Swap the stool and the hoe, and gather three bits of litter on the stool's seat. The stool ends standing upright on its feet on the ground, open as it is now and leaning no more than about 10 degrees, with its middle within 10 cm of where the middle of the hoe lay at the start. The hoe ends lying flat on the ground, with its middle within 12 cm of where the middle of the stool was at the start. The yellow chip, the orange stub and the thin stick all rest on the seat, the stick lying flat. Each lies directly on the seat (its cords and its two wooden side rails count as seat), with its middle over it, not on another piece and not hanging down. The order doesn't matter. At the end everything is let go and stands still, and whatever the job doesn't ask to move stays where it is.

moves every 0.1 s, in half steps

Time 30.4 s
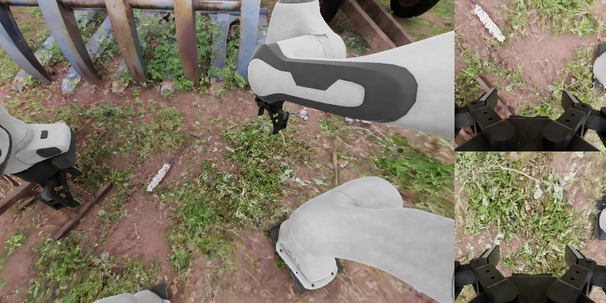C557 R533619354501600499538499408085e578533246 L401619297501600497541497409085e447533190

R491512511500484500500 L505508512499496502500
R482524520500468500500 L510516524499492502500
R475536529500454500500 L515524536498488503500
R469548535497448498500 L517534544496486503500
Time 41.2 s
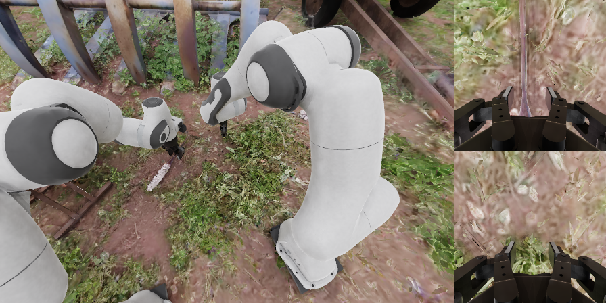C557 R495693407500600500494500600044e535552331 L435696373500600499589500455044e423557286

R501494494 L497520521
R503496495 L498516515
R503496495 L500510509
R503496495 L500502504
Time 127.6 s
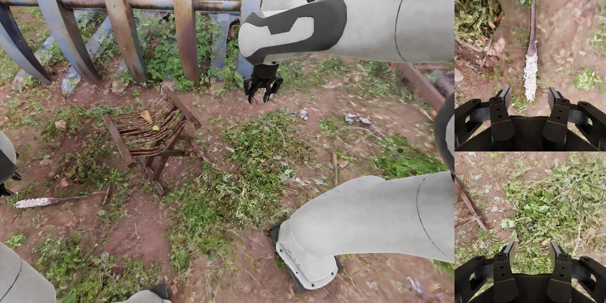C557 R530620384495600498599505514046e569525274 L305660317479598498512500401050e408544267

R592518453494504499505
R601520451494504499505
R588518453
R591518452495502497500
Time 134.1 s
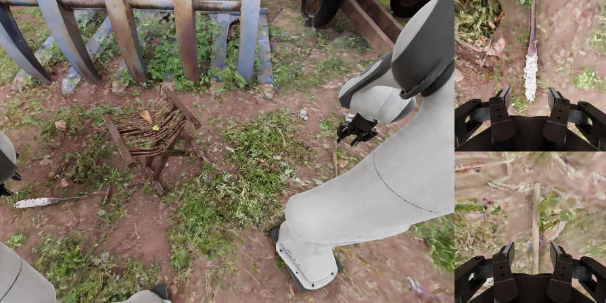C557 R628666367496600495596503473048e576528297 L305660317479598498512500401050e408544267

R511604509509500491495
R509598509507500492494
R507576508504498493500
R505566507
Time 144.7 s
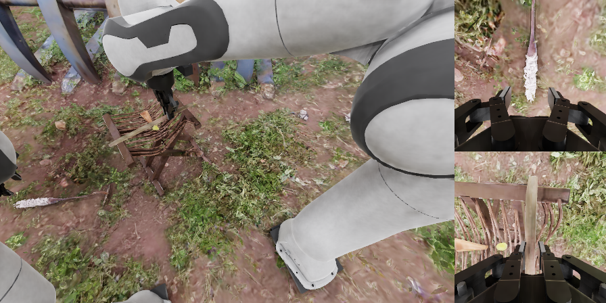C557 R452613359493600495563501423016e549527289 L305660317479598498512500401050e408544267

R489526512508508490490
R493526512508508490490
R499516513509508491490
R505512512509508491490
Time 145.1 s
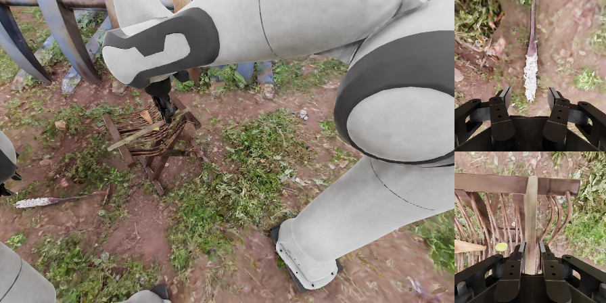C557 R449617359493600494563499422016e547528292 L305660317479598498512500401050e408544267

R508508514511506492490
R511508513512506491490
R514512512512506491490
R515514510512506491490
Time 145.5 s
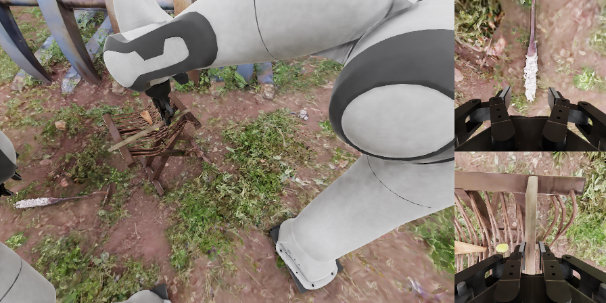C557 R448619360494600494563500422016e546529293 L305660317479598498512500401050e408544267

R515514510509506491490
R517510510509506491490
R518506508511506492490
R518502508511506492490
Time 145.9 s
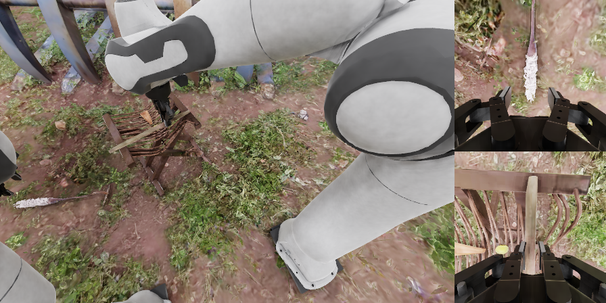C557 R448621360494600494563499422016e545529294 L305660317479598498512500401050e408544267

R520498509511506492490
R521498507511506492490
R521498507511506492490
R518498505509506491490
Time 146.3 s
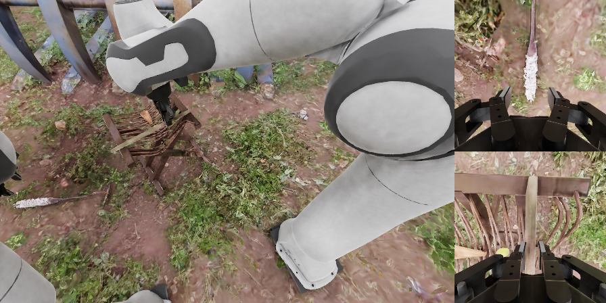C557 R448622361495600496562500421016e545529294 L305660317479598498512500401050e408544267

R515496502507504495490
R512494500504502497490
R512492500
R511492501
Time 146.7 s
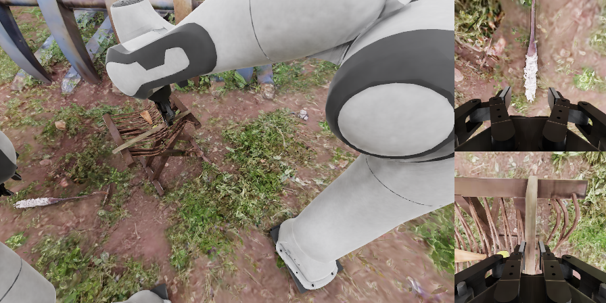C557 R449622361497600498561500421016e545529294 L305660317479598498512500401050e408544267

R509494500
R505496498
hold
hold
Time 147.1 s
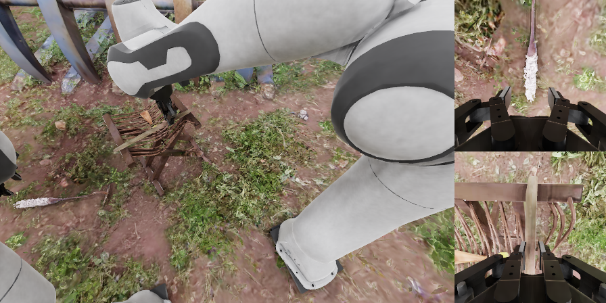C557 R450621361497600499560501420016e546528293 L305660317479598498512500401050e408544267

hold
hold
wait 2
R499500502500500500527
R499500502500500500527
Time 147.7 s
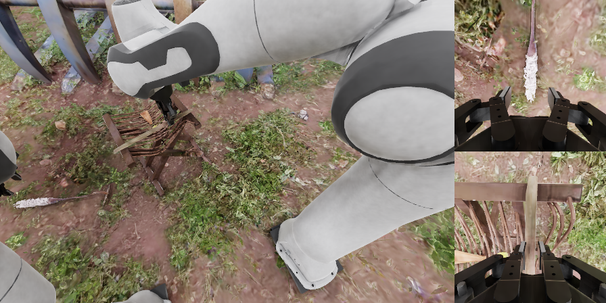C557 R450621361497600499560501420021e546528293 L305660317479598498512500401050e408544267

R497500501500500500527
R497500501500500500516
hold
hold
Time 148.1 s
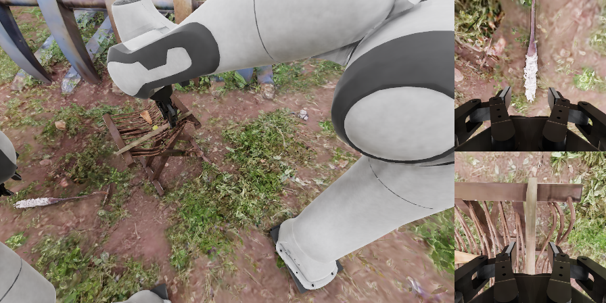C557 R450621361497600499560501420042e546528293 L305660317479598498512500401050e408544267

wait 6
R499478502
R499456502
R508420502
R520392502
R542376503
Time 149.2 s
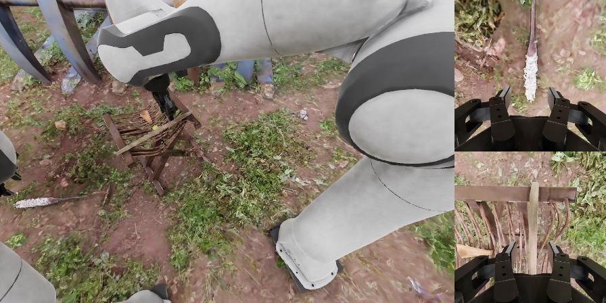C557 R451611362497600500560501420042e547528291 L305660317479598498512500401050e408544267

R558372502
R571376503
R577384501
R555420496494496503500
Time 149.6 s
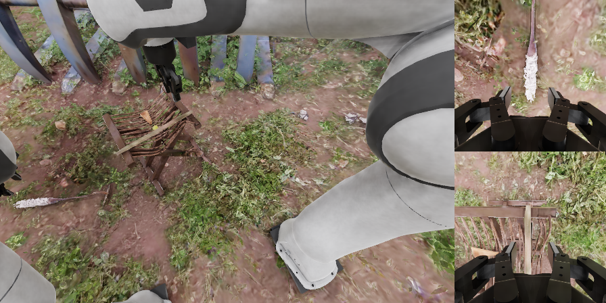C557 R460593364499600502559502419042e552526285 L305660317479598498512500401050e408544267

R530456491493496505500
R510486487491496504500
R499502486491496504500
R498504487492496502500
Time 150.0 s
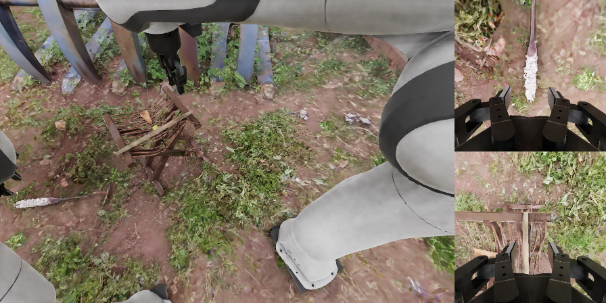C557 R463589364498600502559503420042e554526283 L305660317479598498512500401050e408544267

R496504486491496504500
R499504490494496503500
R500502496
hold
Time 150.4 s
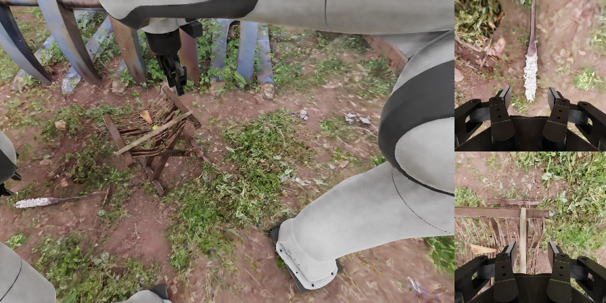C557 R463589363497600499561501421042e554526283 L305660317479598498512500401050e408544267

hold
hold
hold
hold
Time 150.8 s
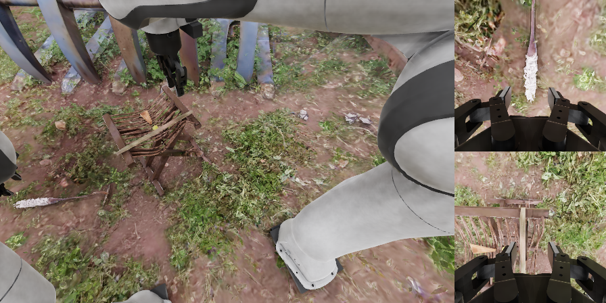C557 R463590363497600499561501421042e554526283 L305660317479598498512500401050e408544267

hold
hold
hold
hold
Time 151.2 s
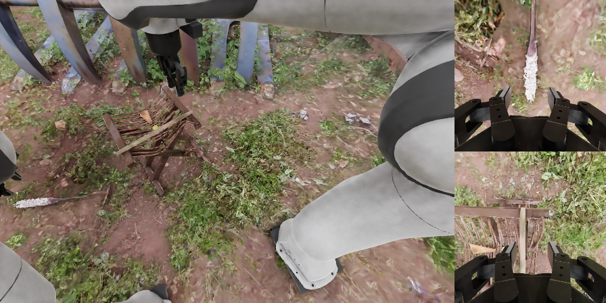C557 R463590363497600499561501421042e554526283 L305660317479598498512500401050e408544267

hold
hold
hold
hold
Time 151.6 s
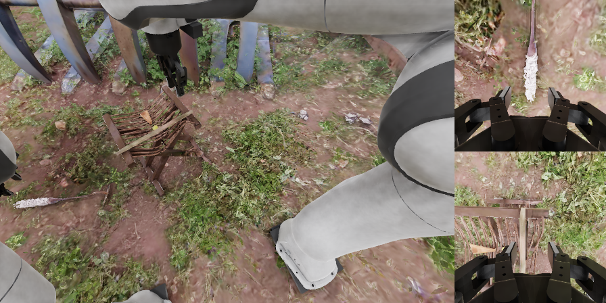C557 R463590363497600499561501421042e554526283 L305660317479598498512500401050e408544267

hold
hold
hold
hold
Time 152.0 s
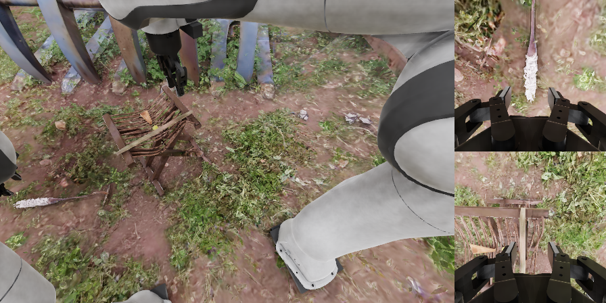C557 R463590363497600499561501421042e554526283 L305660317479598498512500401050e408544267

done
